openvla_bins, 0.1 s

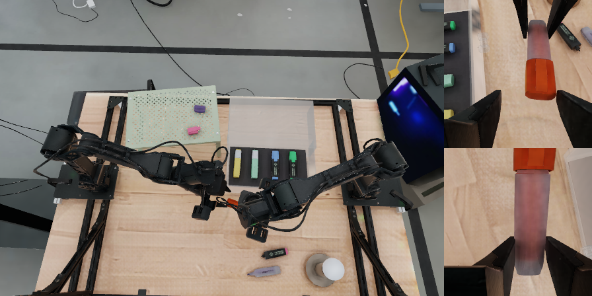R 102 199 900, -25 31 92, 31 -87 38, 24. L 10 155 898, 71 45 55, -24 88 -41, 45. Camera 1032, -1 -40 -91

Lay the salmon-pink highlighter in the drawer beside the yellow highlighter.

125 112 129 128 137 146 0 114 106 131 128 126 110 148
